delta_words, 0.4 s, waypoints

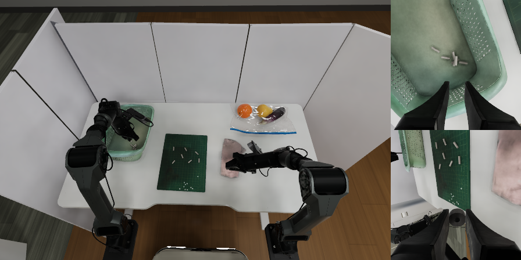R 127 873 384, -79 60 11, 59 80 -9, 21. L -324 864 526, 1 100 5, 82 2 -57, 19. Camera 993, -2 84 54, 100 2 0

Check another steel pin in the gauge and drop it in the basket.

R right 0 tipaway 0 close 21 L right 46 up 35 near 19 tipaway 2 open 1
